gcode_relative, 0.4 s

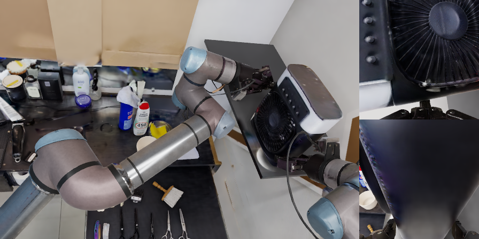R 497 -408 490, 63 25 -73, 36 -93 0, 81. L 685 -320 595, 24 -95 -20, 6 22 -97, 1. Camera 1 5 1121, 64 -7 -76, 16 -96 22

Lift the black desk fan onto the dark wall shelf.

T1 G91 G1 X0.2 Y-0.2 Z-3.4 A0.0 B0.0 C0.0 S40.7
T2 G91 G1 X0.2 Y0.3 Z-3.4 A0.0 B0.0 C0.0 S0.0
